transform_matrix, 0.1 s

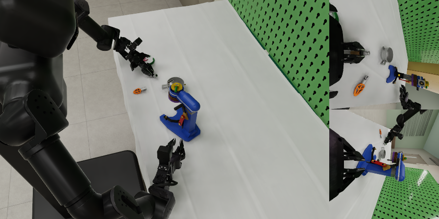R 432 -112 75, 53 83 -17, 85 -51 14, 21. L 413 379 28, 58 -65 -49, -74 -67 1, 13. Camera 242 -662 1050, 14 60 -79, 97 -23 0
right matrix: -0.030 0.848 0.528 0.432 0.215 -0.511 0.832 -0.112 0.976 0.139 -0.167 0.075; gripper: 0.021
left matrix: 0.334 -0.742 0.582 0.413 -0.355 -0.671 -0.651 0.379 0.874 0.011 -0.487 0.028; gripper: 0.013

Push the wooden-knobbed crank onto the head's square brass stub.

right matrix: -0.030 0.849 0.528 0.432 0.215 -0.510 0.833 -0.112 0.976 0.139 -0.167 0.075; gripper: 0.022
left matrix: 0.333 -0.742 0.582 0.414 -0.356 -0.671 -0.651 0.380 0.873 0.010 -0.487 0.050; gripper: 0.001
